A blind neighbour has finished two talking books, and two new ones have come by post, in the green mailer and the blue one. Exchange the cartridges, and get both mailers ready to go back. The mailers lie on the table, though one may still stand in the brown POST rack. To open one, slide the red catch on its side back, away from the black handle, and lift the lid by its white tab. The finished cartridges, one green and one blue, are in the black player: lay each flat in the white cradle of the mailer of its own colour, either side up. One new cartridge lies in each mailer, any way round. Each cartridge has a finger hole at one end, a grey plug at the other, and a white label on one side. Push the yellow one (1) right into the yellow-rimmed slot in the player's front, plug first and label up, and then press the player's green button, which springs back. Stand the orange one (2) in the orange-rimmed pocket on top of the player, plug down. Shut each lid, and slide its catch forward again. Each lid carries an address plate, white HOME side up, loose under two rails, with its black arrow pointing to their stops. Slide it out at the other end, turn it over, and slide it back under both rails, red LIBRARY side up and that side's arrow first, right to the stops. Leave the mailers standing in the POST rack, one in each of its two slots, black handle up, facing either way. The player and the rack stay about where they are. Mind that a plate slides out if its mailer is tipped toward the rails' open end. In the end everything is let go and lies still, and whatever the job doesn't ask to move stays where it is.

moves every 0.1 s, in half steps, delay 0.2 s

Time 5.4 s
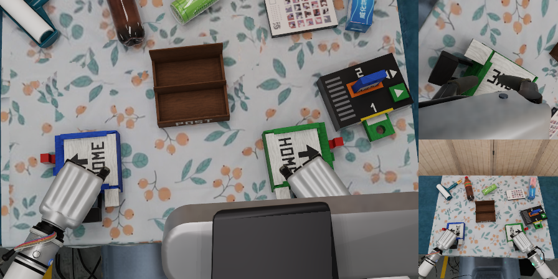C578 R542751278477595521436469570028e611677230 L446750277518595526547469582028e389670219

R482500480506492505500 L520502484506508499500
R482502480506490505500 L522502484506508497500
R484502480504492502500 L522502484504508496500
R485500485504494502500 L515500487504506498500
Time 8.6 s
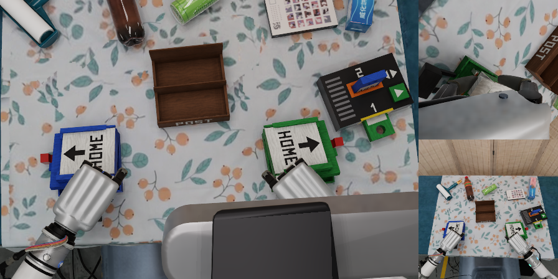C578 R534743280470591530434458563028e608681232 L453743281522591535550458576028e391673220

R497444570496532498500 L485446571494468499500
R494458568488528497494 L487458571488472501494
R492470568482524494494 L489468569482476502494
R489478547486514497500 L495480552486484503500
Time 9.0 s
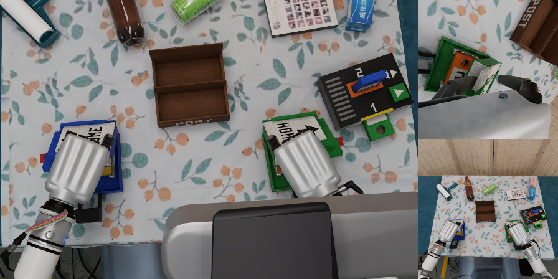C578 R535733292479592532447462576026e609677234 L450733292513592536535461585027e390667222

R485484549486510497500 L497486554486488503500
R488492563481512490500 L496492564480488504500
R487488555484508495500 L496488560484490502500
R485496553484506495500 L498496558484490502500
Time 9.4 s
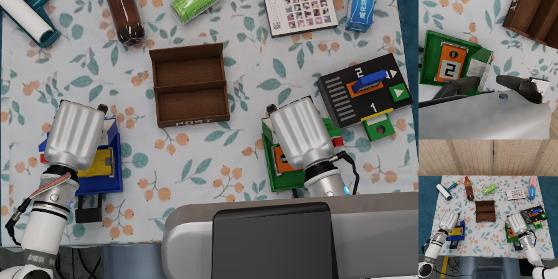C578 R534730306490597522456476587023e604672244 L448730306506597524524476594023e395659233

R489506557483508490500 L496506560482490504500
R487502555485508493500 L498502558484492502500
R489500531492502497500 L499498532492496501500
R492502523494502497500 L500502526494498501500
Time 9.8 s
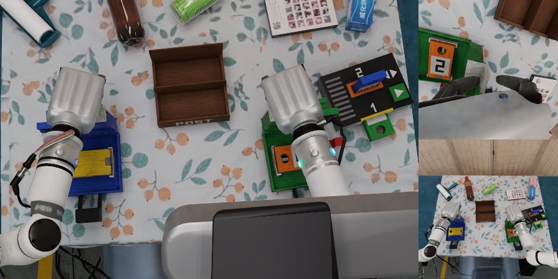C578 R532731316495599512460487591022e598666253 L447731316502599513519487597023e400651241

R494508526492504497500 L500510526490496501500
R493506527492502497500 L499506528492496501500
R494506522492502497500 L500506520494498501500
R494502518 L498506516494498499500
